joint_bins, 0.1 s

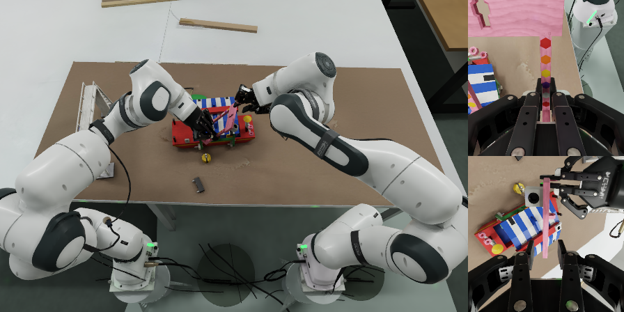R joints 37 -30 -3 -130 22 130 -141, 388 -40 368, 24 56 -79, 16 78 60, 35. L joints -22 -25 -8 -134 -43 110 85, 328 49 272, -17 -59 -79, -98 15 10, 11. Camera -189 -7 1126, 46 -1 -89, 0 -100 2

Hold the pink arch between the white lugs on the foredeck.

128 128 128 128 128 128 128 100 128 128 128 128 128 128 128 0
